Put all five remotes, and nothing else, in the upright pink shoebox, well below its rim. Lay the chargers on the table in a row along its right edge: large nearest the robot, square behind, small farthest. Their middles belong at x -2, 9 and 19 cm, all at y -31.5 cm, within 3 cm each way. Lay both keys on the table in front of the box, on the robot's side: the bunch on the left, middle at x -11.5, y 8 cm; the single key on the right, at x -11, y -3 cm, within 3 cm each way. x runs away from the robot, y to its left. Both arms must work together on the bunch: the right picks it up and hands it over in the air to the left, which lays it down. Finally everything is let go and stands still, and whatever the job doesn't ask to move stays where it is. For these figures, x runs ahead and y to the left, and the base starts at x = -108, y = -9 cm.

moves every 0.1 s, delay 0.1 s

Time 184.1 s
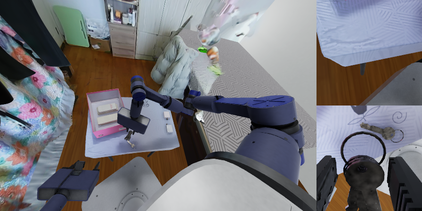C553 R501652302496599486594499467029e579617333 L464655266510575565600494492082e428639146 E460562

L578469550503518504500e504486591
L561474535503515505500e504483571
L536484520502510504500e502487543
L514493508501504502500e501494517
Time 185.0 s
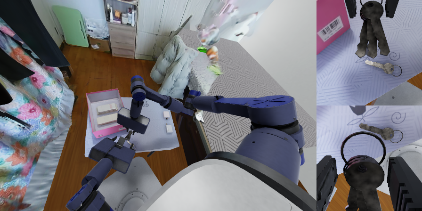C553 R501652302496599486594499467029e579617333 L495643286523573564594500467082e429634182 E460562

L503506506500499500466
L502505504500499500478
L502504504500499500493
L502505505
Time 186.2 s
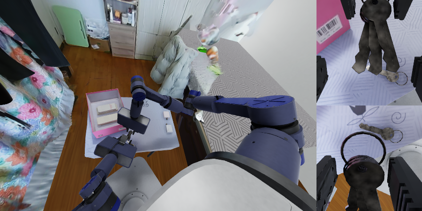C553 R501652302496599486594499467030e579617333 L496649291520574564595501469048e431633184 E460562

L501502503
L501502502
L501502502
L500502501
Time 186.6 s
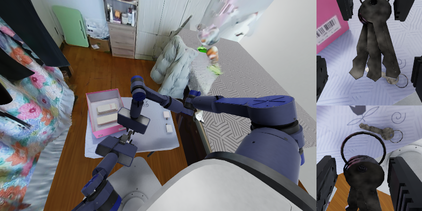C553 R501652302496599486594499467030e579617333 L497650292520574564595500469048e431633184 E460562

L500501501
L500501502
L501502502
L501502501
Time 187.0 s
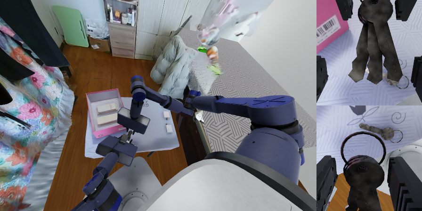C553 R501652302496599486594499467030e579617333 L497651292520574564595500469048e431633184 E460562

L500501501
L500501502
L501502502
L501502502
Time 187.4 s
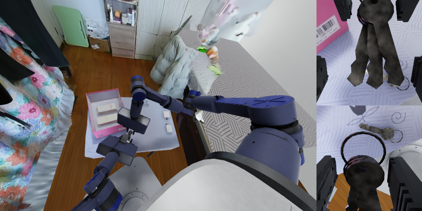C553 R501652302496599486594499467030e579617333 L497652293520574564595500469048e431633184 E460562

L500502502
hold
L500500501500499499470
L500500500500499499470
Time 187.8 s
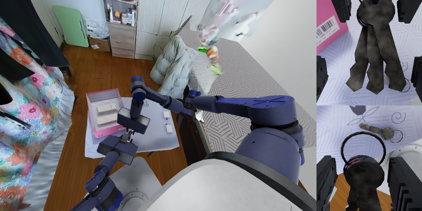C553 R501652302496599486594499467030e579617333 L497653293520574564595500469042e432633184 E460562

L501500500500500500482
L500500500500500500489
L500500500500500500489
L500500500500500500489
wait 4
R500500500500500500519
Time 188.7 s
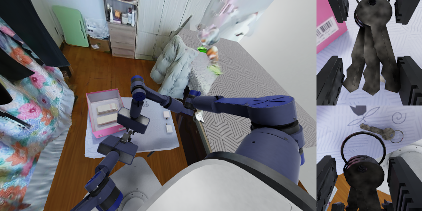C553 R501652302496599487594499467030e579617333 L498652293521574564595500470029e432633184 E460562

R500500500500500500519
R500500500500500500511
hold
hold
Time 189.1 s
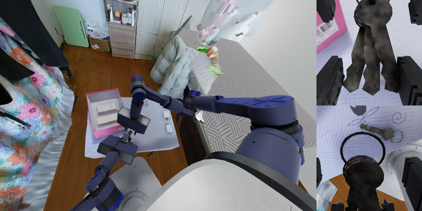C553 R501652302496599487594499467048e579616333 L498652293521574564595500470029e432633184 E460562

hold
R500495500 L499504498
R500490501 L499508496
R500488502 L497510495
R500487502 L496511494
R501488503500500500534e497487514 L494511494
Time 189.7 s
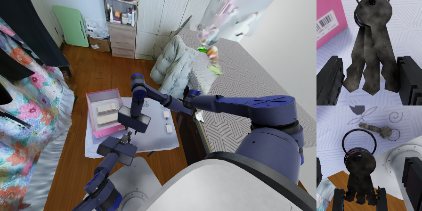C553 R501648302496599486594499467048e578615334 L497655292521574564595500470029e431634182 E460562

R502488504500500500534e499484516 L492511494
R503489507501500500521 L491510495
R502490507501500500505 L491510495
R503491508 L491509495499500501490
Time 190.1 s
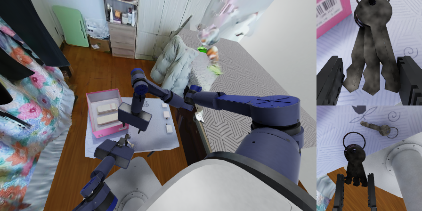C553 R501643303496599487594499467081e577611339 L494660290521574564595500470029e428635178 E460562

R503491509e505486514 L490509495
R504493510e507484516 L490508496499500500490
R505494511 L489509496498500500490
R505495511 L490509496
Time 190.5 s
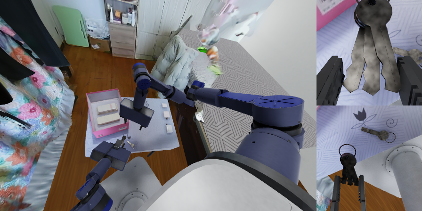C553 R503639307496599487594500467081e579606343 L489663288520575563595500470029e425635175 E460562

R504496511 L490508496
R504497511e510488511 L489508496499500501490
R505498512e511487512 L489509497
R504499508 L490509497499500500490
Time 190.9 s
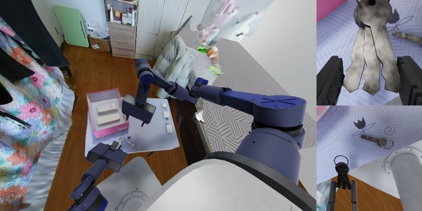C553 R505638312496599487594500467081e582603346 L485667286519576562595501470029e422636173 E460562

R501500502 L490509497498500500490
L490509497
L490509497
Re502494505 L490510497499500501490
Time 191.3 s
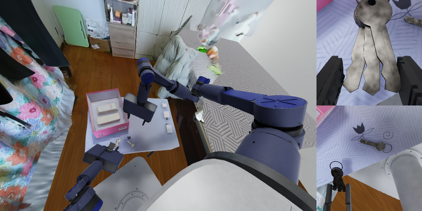C553 R506638313496599487594499467081e583602348 L481670285519577561595500470029e419636171 E460562

Re502493505 L490510497
L491510498
L491511498
L492512498
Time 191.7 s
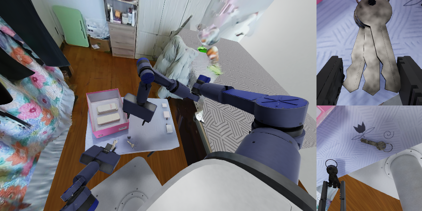C553 R505638313496599487595500467081e583600349 L477674284519578560595501470029e417636169 E460562

L493512498
L494512498
L495513498
L497512499
